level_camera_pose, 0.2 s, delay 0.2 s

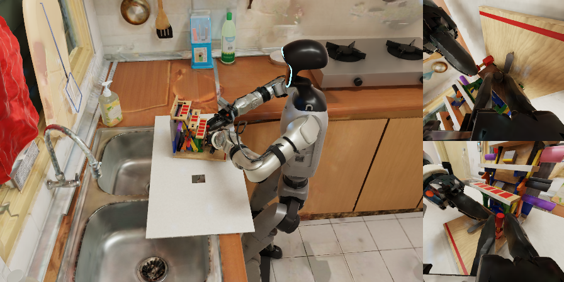R -9 851 1104, -77 15 -62, -63 -1 78, 13. L -8 870 1049, -38 62 68, -10 71 -70, 15. Camera 919, 0 64 77, 100 0 0
R498713526423515438437499578013 L498718512462562568490571430015

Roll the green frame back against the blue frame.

R498714526423516438437499578000 L498718512462562568490571430000
